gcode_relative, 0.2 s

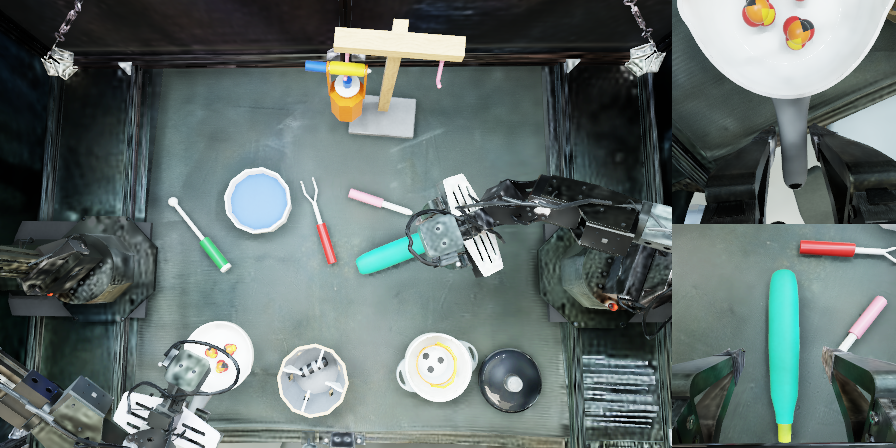R 52 -141 133, -19 50 -85, 93 36 1, 59. L -229 243 120, -2 -5 -100, -36 -93 5, 24. Camera -3 -5 843, 11 3 -99, 1 -100 -3

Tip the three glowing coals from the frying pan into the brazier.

T1 G91 G1 X0.0 Y0.0 Z0.0 A0.0 B0.0 C0.0 S59.3
T2 G91 G1 X-11.3 Y-8.4 Z20.0 A-1.7 B4.7 C-6.7 S0.0
